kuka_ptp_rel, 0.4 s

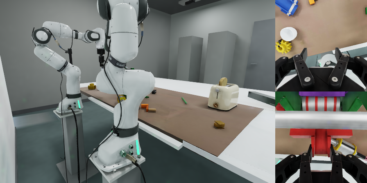R joints 42 -2 15 -121 1 119 56, 281 53 169, 0 3 -100, 4 -100 -3, 39. L joints -8 -52 2 -146 2 94 12, 280 410 272, -1 0 -100, -26 -97 0, 67. Camera -346 -914 327, 62 75 -22, 77 -64 0

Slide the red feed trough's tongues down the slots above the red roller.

R: PTP_REL {A1 -0.22, A2 0.94, A3 -0.35, A4 0.86, A5 2.58, A6 -1.57, A7 -1.95}
R: GRIP(0.0)
L: GRIP(68.1)
